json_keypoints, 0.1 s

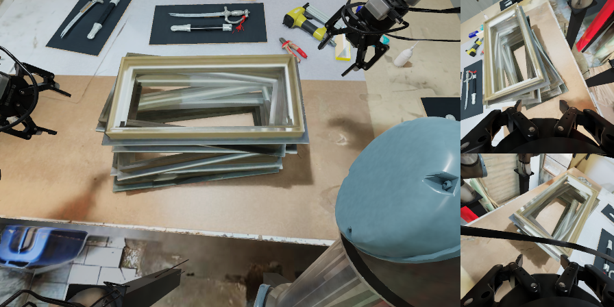R 649 -313 279, -13 43 -89, 76 63 19, 88. L 470 340 285, 17 -33 -93, -94 24 -26, 88. Camera 199 -75 735, 38 3 -93, 4 -100 -2
{"right": {"points": [664.5, -364.6, 385.9, 608.1, -346.7, 268.5, 689.5, -279.4, 288.9]}, "left": {"points": [450.0, 379.7, 396.1, 420.1, 352.8, 270.9, 520.8, 326.8, 298.7]}}

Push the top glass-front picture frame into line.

{"right": {"points": [705.9, -365.1, 311.8, 630.4, -312.5, 217.9, 728.3, -268.6, 225.4]}, "left": {"points": [462.4, 380.9, 329.2, 428.6, 316.6, 219.6, 534.5, 331.9, 230.7]}}
